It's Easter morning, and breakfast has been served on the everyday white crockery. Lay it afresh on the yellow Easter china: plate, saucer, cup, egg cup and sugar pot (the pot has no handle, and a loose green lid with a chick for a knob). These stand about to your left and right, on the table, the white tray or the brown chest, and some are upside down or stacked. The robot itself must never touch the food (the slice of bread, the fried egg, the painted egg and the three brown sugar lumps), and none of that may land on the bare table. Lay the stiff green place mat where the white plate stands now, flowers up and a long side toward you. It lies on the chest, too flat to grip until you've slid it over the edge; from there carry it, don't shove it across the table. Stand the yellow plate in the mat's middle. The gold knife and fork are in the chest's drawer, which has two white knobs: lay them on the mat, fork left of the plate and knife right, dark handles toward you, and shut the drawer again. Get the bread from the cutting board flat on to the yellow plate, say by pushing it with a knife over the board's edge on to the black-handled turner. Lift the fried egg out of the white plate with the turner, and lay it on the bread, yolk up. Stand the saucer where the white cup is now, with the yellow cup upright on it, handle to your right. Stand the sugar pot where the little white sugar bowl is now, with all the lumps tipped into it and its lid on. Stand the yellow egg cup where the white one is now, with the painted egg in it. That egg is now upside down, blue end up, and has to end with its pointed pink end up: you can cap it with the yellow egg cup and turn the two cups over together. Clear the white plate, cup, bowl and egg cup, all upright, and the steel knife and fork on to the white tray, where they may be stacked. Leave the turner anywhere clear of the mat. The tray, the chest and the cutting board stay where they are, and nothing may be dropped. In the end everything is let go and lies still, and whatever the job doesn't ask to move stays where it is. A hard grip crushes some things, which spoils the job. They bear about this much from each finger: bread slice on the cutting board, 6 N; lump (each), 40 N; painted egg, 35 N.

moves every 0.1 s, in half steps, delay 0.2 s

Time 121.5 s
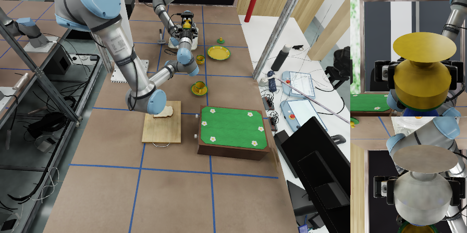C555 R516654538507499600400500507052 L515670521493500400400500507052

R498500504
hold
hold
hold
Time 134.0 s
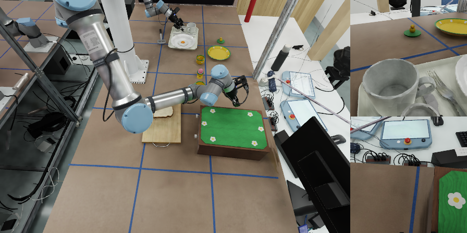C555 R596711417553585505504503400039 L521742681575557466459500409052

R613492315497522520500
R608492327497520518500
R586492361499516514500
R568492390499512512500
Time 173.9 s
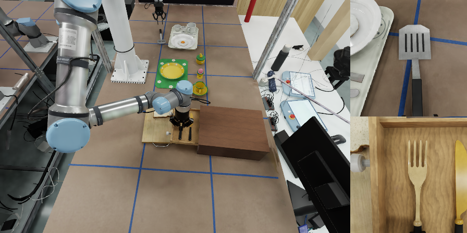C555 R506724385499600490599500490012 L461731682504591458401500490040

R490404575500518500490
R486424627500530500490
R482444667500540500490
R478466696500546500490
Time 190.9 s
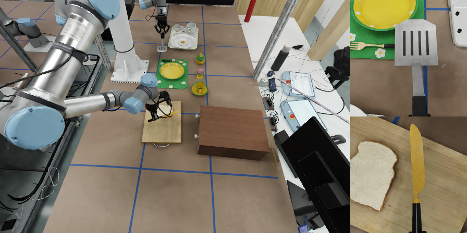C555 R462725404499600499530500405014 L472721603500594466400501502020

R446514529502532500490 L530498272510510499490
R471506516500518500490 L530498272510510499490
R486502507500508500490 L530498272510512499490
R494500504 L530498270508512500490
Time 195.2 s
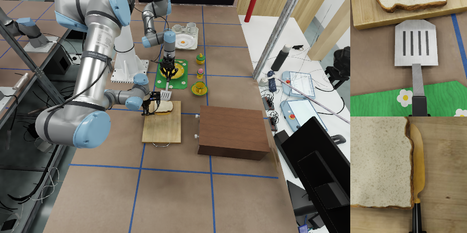C555 R451744427499600500507500400014 L486737500496598480402500519020

R499498552
R499498552
R499498554
R501498554
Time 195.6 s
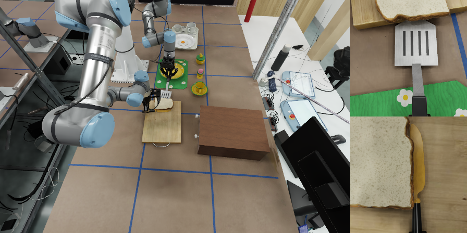C555 R451744433499600500507500400014 L486738500496598480402500519020

R501498554
R501498552
R501498552
R501498552
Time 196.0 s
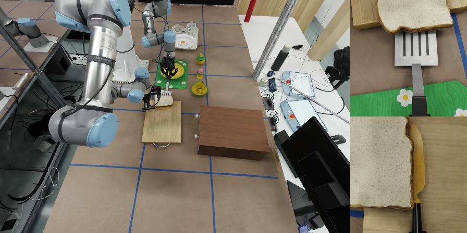C555 R451744439499600500507500400014 L486738500496598480402500519020

R501498552
R501498552
R499498552
R501498548
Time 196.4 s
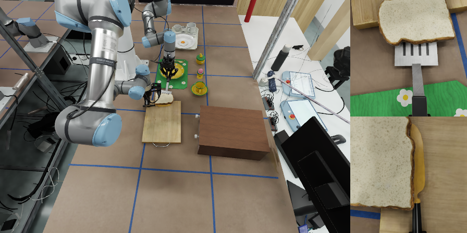C555 R451744445499600500507500400014 L486738500496598480402500519020

R501498544
R500498534
R499498522
R499498514
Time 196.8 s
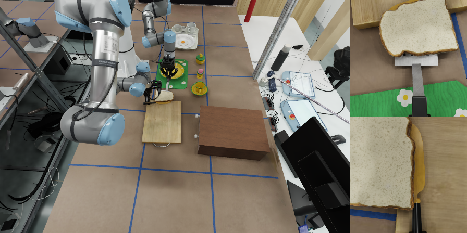C555 R451744450499600500507500400014 L486738500496598480402500519020

R500498508
R500498504
R500498504
hold
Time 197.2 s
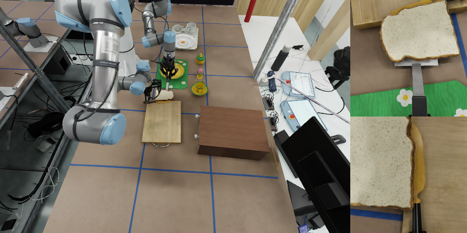C555 R451744451499600500507500400014 L486738500496598480402500519020

hold
hold
hold
hold
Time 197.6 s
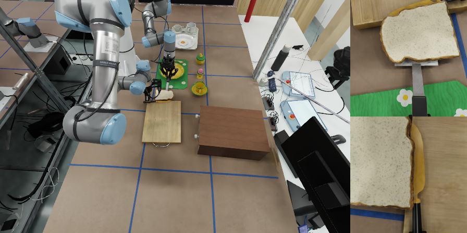C555 R451744452499600500507500400014 L486738500496598480402500519020

hold
R499484484
R500470468
R499456452
R501448442
R501458454 L500484500
R500470466 L500470500496500500490
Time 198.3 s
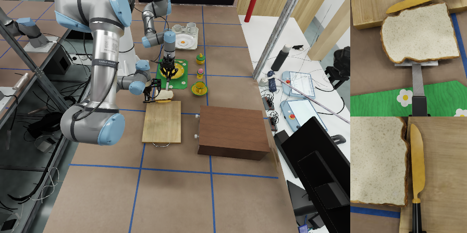C555 R451740448500600500508500400014 L486738500496598480402500519020

R501482480 L500448508494500500490
R499492488 L503434516492500500490
R500496492 L507436546492498500490
R500498496 L508440572494496500490
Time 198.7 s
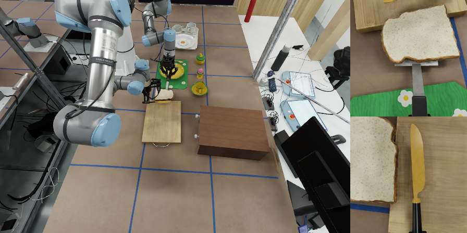C555 R451737445500600500507500400014 L486733500496597478402500519020

L512456599496494500490
L515472621498494500490
L516484633500494500490
L518492641500492500490
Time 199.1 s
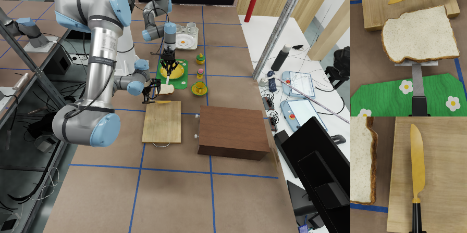C555 R451737444500600500507500400014 L487726509496597475402501517020

L519496645500492500490
L519498647500492500490
L519498647500492500490
L519498647500492500490
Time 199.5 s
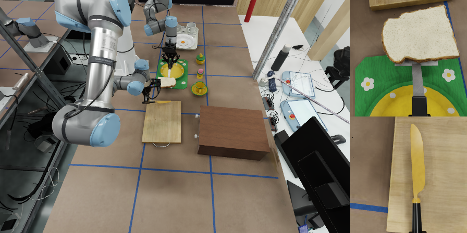C555 R451736444499600500507500400014 L490725525497597475401501514020

L519498647502492500490
L519498647502492500490
L517500645502492500490
L517500643502492500490
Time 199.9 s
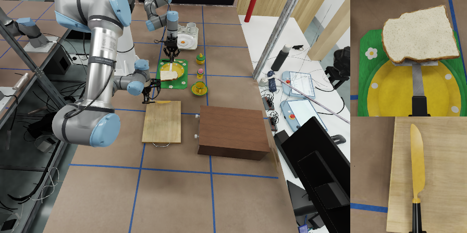C555 R451737444499600500507500400014 L492725543498597476401501511020

L516506627508494500490
L513510611514494499490
L509516576524496499490
L505520544532498498490
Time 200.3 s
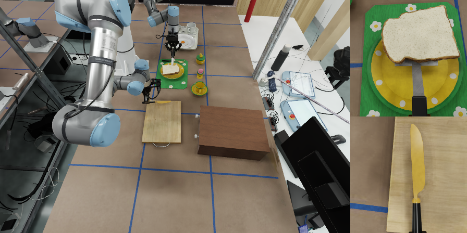C555 R451737444499600500507500400014 L494726559499597477400501508020

L503512518536498498490
L500502498538500498490
L497490488538500498490
L497482484538500498490
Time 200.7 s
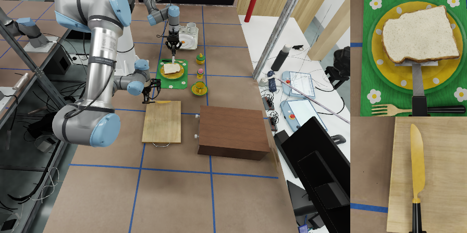C555 R451737444499600500507500400014 L495727564500599490400500507020

L497472488536500498490
L498464492536500498490
L498458498538500498490
L496456504538500498490
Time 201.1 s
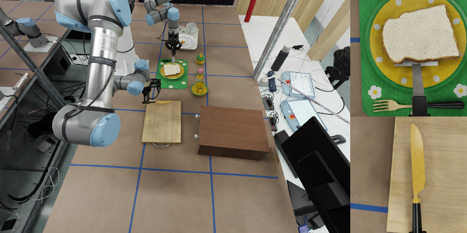C555 R451737444499600500507500400014 L495725562501600505400500506020

L497460516534500498490
L498464528528500498490
L498474540522502499490
L501482548516502499490
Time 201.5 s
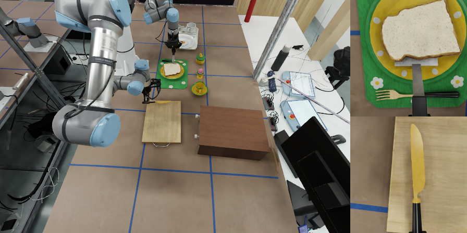C555 R451737444499600500507500400014 L495719563502598520400500506020

L501486552510502499490
L501490554508500500490
L502492560508500500490
L504492560508500500490
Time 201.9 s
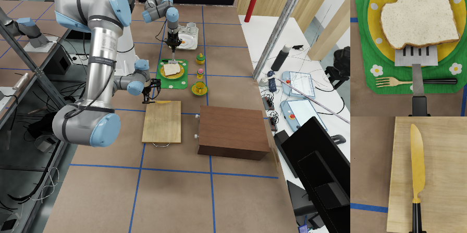C555 R451737444499600500507500400014 L495717568502597526400500507020

L502492560506500500490
L504492560506500500490
L504490562
L504486566
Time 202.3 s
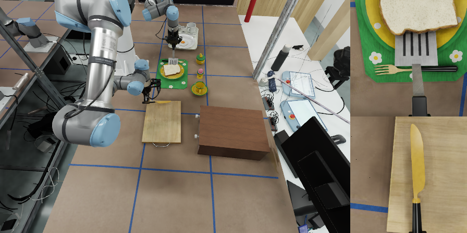C555 R451737444499600500507500400014 L495716575502596528400500507020

L504468572498500500490
L503450576494500500490
L502442570490500501490
L502442564490500501490
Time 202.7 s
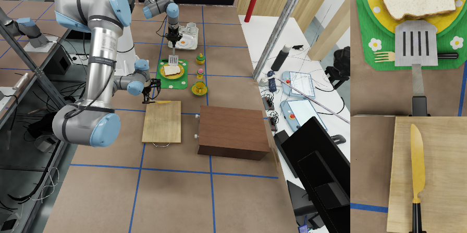C555 R451737444499600500507500400014 L496714583502596529400500506020

L501456546492500500490
L500472530
L501484518
L501494510
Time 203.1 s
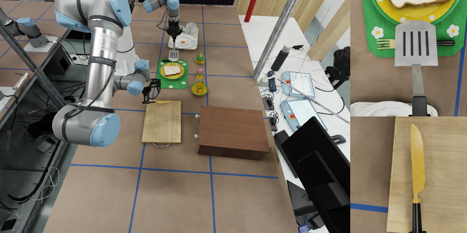C555 R451737444499600500507500400014 L496707590502597525400501506020

L500498506
hold
hold
hold
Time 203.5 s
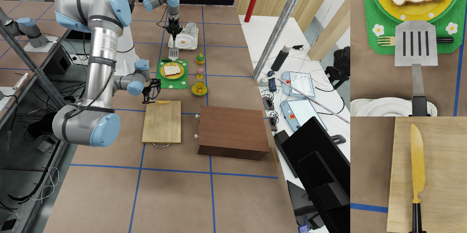C555 R451737444499600500507500400014 L496706591502597524400501506020

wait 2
R507498516 L503492512
R514496533500502500490 L508484526
R533494576500504500490 L516470561498502500490
R549490615500508500490 L526458593
R565490654500510500490 L536454632496502500490
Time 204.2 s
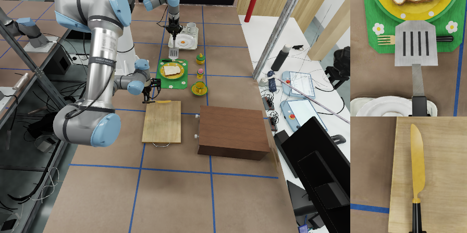C555 R452736447499600500507500400014 L497705593502597524400501507020

R577490682500512500490 L544452660494502500490
R586494699500514500490 L549460681494502500490
R591498711500514500490 L552470695494502500490
R591510711500514500490 L552480703494502500490
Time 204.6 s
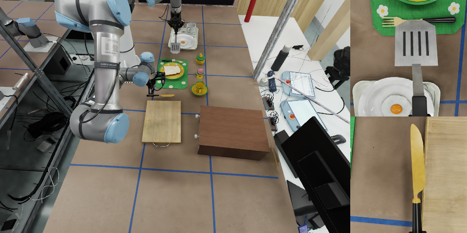C555 R460736465500600500503500400014 L501700609502597523400500507020

R589522709500514500490 L554488705492502500490
R570546668500510500490 L555492707492504500490
R554566629500508500490 L555496707492504500490
R535568582 L555498709494504500490
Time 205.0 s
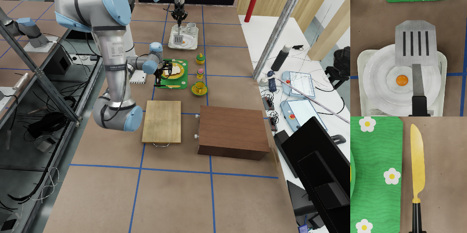C555 R470738490500600500497500400014 L508698633502598520400500508020

R521564549 L555502711494502502490
R512544527 L553516707494502502490
R505528514 L552530705494502500490
R502516508 L545560676494502500490
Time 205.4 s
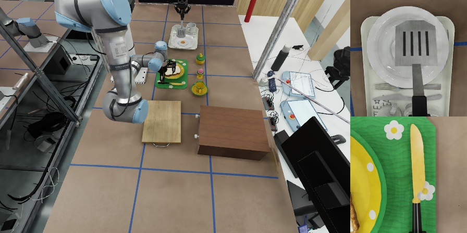C555 R474746499499600500495500400014 L515698658502599517400500510020

R500508506 L537584650
R500504504 L524586605
L516582569
L508558540
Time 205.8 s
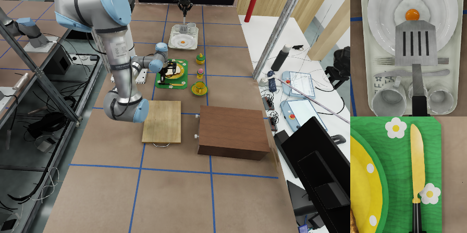C555 R475748500499600500495500400014 L520705678502599515401501511020

L503538522
L501522510
L500512506
L500506504
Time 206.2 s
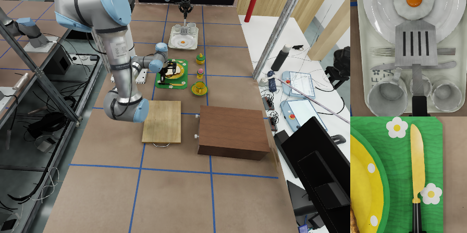C555 R475748500500600500495500400014 L522712683502599514401501511020

L498504502
hold
hold
hold
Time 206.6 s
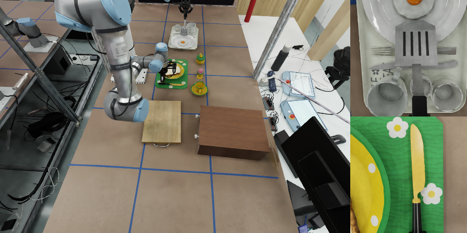C555 R475748500500600500495500400014 L522712683502599514401501511020

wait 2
R500498500500500500514 L502510492506500500490
R500498500500500500514 L501520482512500499490
R500498500500500500514 L500520472522500499490
R500500500500500500514 L500520464528500498490
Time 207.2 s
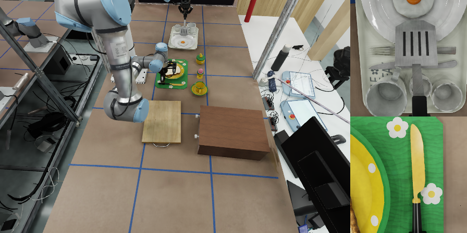C555 R475748500500600500495500400014 L521713683502599516401500511020

R500484500500500500511 L500518462524500497490
R500468498 L498516462518500497490
R502430498 L498524468502500500490
R502394496 L498530474488500501490
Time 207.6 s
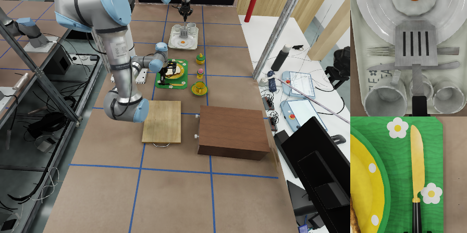C555 R474747500500600500495500400028 L521716679503597526401500510020

R512366471 L499532478482502501490
R521346449 L499534482480502503490
R535350410 L499530484484500503490
R545358377 L499526486488500501490
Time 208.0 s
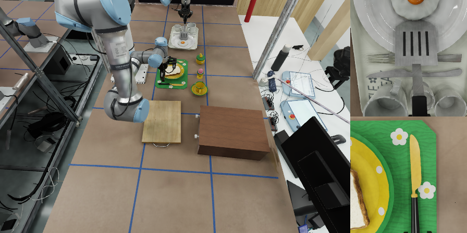C555 R475734499500600500495500400028 L521720676503598522401500511020

R553370353 L499522486490500501490
R558378338 L499520484490500501490
R562384330 L497520484488500501490
R564386328 L497520484488500503490
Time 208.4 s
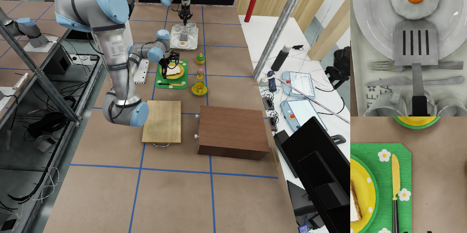C555 R481717484500600500495500400028 L521723674502599517401500511020

R564388326 L497518484488500503490
R564388324 L499516486490500503490
R564388324 L499512490492500500490
R562390324 L500508492
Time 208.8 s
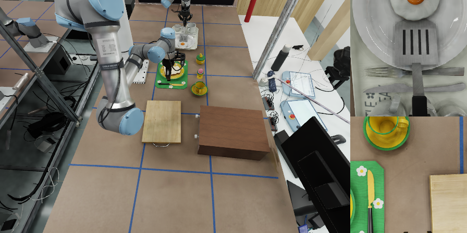C555 R489703464500600500495500400028 L521725673501599512401500511020

R558396336 L500504494
R553404349
R543422377
R534440404
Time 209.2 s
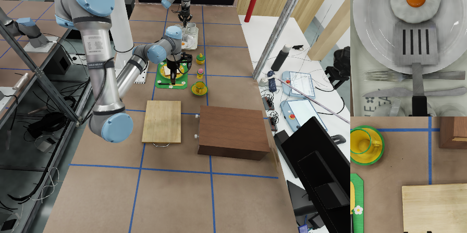C555 R497690443500600500495500400028 L521726672501599510401500511020

R522460437
R514476461
R507488480
R503494490
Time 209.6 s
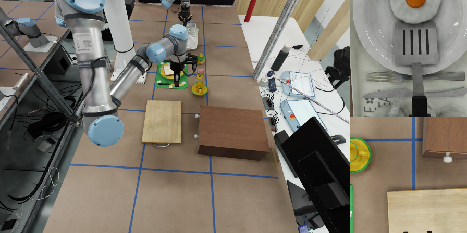C555 R501683432500600500495500400028 L520726672501600510401500511020

R502498494
hold
hold
hold
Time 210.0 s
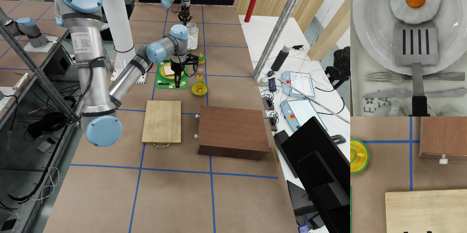C555 R501682431500600500495500400028 L520726671501600510401500511020

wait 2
L500504492496500500490
L499510484490500503490
L499520478482500503490
L498528474478500503490
L500532474474500502490
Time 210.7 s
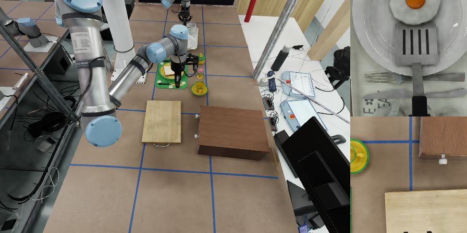C555 R501682431500600500495500400028 L520727671501600508401500511020

L500534472474500502490
L498534470474500502490
L498532468476500503490
L496528464478500503490
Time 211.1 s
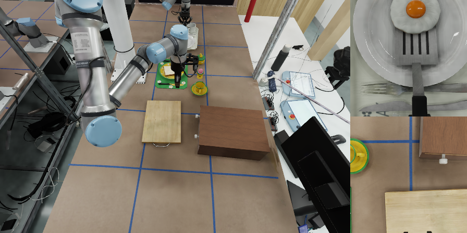C555 R501683431499600500495500400028 L520731667500600497401500511020

L496524460482500503490
L496518460486500501490
L496512460490500501490
L496508468494500500490
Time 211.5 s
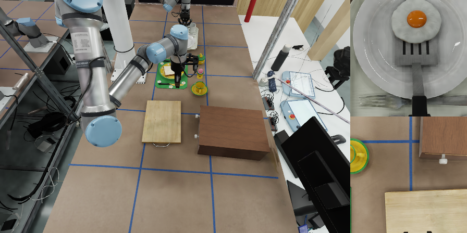C555 R501683431500600500495500400028 L520734663498599489401500511020

L499504478
L499502486
L500500492
L500500494
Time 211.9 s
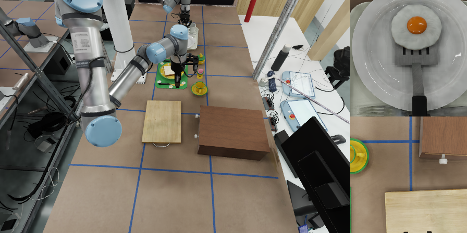C555 R501683431500600500495500400028 L519735660498599487401500511020

hold
hold
hold
hold
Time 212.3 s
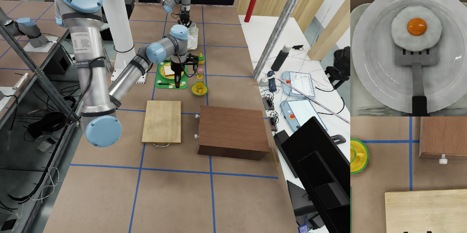C555 R501683431499600500495500400028 L519735660498599486401500511020

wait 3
L500486502496500500490
L500470504492500500490
L500448500488500501490
L498432496484500501490
L492428472484500501490
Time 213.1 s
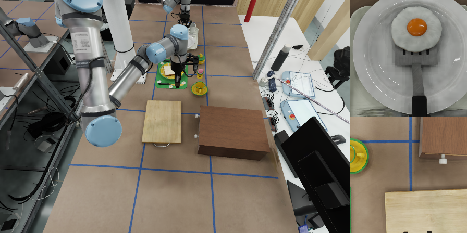C555 R501683431500600500495500400028 L519733659498599484401500511020

L485430449484500501490
L477448417490498501490
L472464394494498500490
L467478378
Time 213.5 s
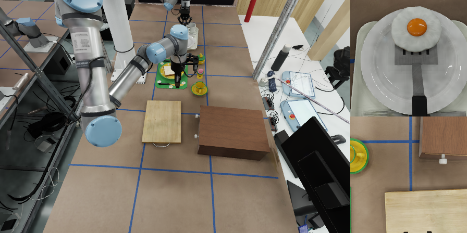C555 R501683431500600500495500400028 L518725655498597478401500511020

L464488368
L464492364
L462496362
L462496360500498500490
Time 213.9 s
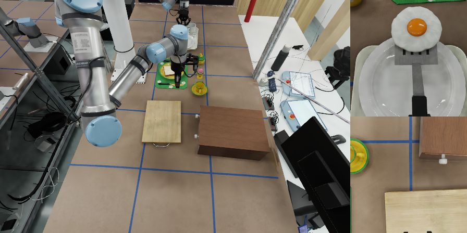C555 R501683431500600500495500400028 L514723641497597477401500510020

L462496360
L461496358
L461496358
L461496358502498500490
